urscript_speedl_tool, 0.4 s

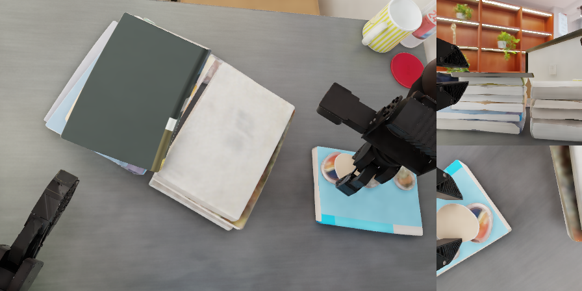R 418 668 162, 17 99 -3, 59 -7 81, 55. L -69 619 109, 42 0 91, 0 100 0, 21. Camera 733, 23 94 27, 97 -24 0

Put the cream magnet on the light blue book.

speedl(in_tool([-0.058, -0.088, -0.004, -0.07, -0.01, -0.55]), a=5) # right
rq_move(222) # right
speedl(in_tool([0.000, 0.000, 0.000, 0.00, 0.00, 0.00]), a=5) # left
rq_move(204) # left
